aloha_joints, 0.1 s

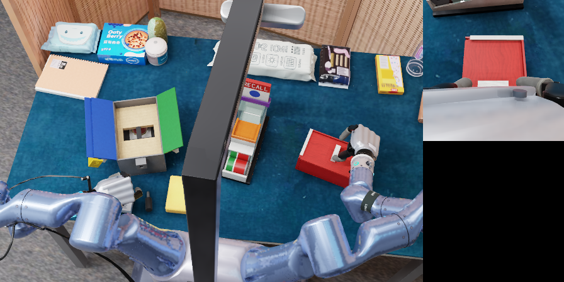R joints 28 -67 24 -113 -25 62 -25, 427 -309 125, 18 61 -77, 96 -27 1, 55, tips -23 69 136, -29 141 136, -29 83 76, -47 87 73, -63 88 64. L joints -5 -70 -3 -78 143 71 37, 224 300 59, 27 8 -96, 31 -95 0, 76, tips 33 63 138, 38 156 134, 36 85 76, 53 87 71, 71 91 66. Camera -339 -48 1463, 48 7 -87, 15 -99 0
[-0.091, -1.214, -0.046, -1.355, 2.502, 1.246, 0.652, 0.78, 0.033, 0.063, 0.138, 0.038, 0.156, 0.134, 0.036, 0.085, 0.076, 0.053, 0.087, 0.071, 0.071, 0.091, 0.066, 0.486, -1.177, 0.412, -1.978, -0.437, 1.081, -0.437, 0.55, -0.023, 0.069, 0.136, -0.029, 0.141, 0.136, -0.029, 0.083, 0.076, -0.047, 0.087, 0.073, -0.063, 0.088, 0.064]

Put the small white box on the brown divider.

[-0.046, -1.282, -0.025, -1.279, 2.529, 1.276, 0.678, 0.84, 0.033, 0.063, 0.138, 0.038, 0.156, 0.134, 0.036, 0.085, 0.076, 0.053, 0.087, 0.071, 0.071, 0.091, 0.066, 0.486, -1.177, 0.412, -1.978, -0.437, 1.081, -0.437, 0.61, -0.023, 0.070, 0.136, -0.029, 0.141, 0.136, -0.029, 0.083, 0.076, -0.047, 0.087, 0.073, -0.063, 0.088, 0.064]
